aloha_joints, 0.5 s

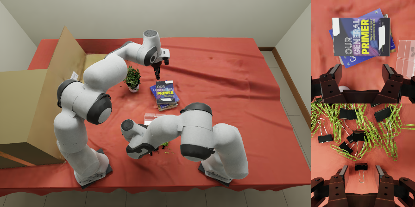R joints 31 30 -12 -126 15 155 109, 145 149 20, 0 0 -100, -100 0 0, 39. L joints 13 17 10 -98 -11 119 13, 526 -26 301, 1 -14 -99, -100 -3 0, 60. Camera -186 8 1181, 48 -1 -88, -2 -100 1
[0.225, 0.300, 0.178, -1.706, -0.187, 2.079, 0.224, 0.71, 0.533, 0.520, -0.217, -2.206, 0.263, 2.701, 1.905, 0.46]

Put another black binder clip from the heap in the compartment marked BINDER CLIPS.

[0.225, 0.300, 0.178, -1.706, -0.187, 2.079, 0.224, 0.71, 0.537, 0.511, -0.223, -2.215, 0.263, 2.700, 1.904, 0.46]
